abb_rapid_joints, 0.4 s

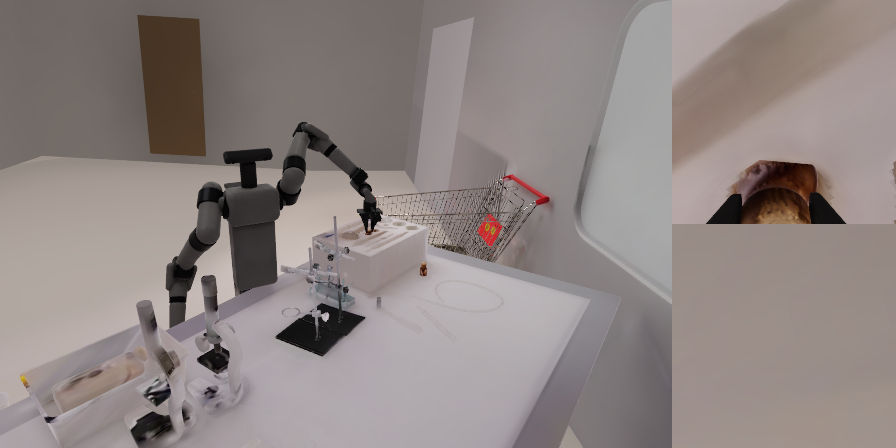R joints 41 32 8 -81 -11 3 -1, 213 -396 -319, 53 -22 -82, 27 -87 41, 89. L joints -54 148 -82 -124 37 24 -47, 67 513 185, 1 -1 -100, -26 -97 1, 21. Torso joints 626. Base. Camera 1619 -437 874, -84 42 -34, 45 89 0
T_ROB_R: MoveAbsJ [40.9,32.1,8.2,-81.3,-10.7,3.0,-0.6], vmax, fine, tool0;
T_ROB_R: g_MoveTo 89.4;
T_ROB_L: MoveAbsJ [-54.4,147.5,-82.1,-124.1,37.4,23.8,-47.5], vmax, fine, tool0;
T_ROB_L: g_MoveTo 20.9;
Set_torso [625.5];
Set_base [0.0,0.0,0.0];

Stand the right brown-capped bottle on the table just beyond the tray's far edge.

T_ROB_L: MoveAbsJ [-54.5,154.3,-75.7,-126.7,37.1,24.6,-55.7], vmax, fine, tool0;
T_ROB_L: g_MoveTo 12.6;
